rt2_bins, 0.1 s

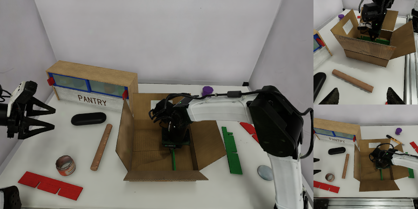R 275 -84 41, 17 5 -98, -3 100 4, 5. L 190 284 275, 31 -85 -42, -94 -34 -1, 64. Camera -183 -18 678, 74 0 -67, 2 -100 2

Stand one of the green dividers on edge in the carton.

0 128 128 128 128 128 128 255 128 128 128 128 129 128 82
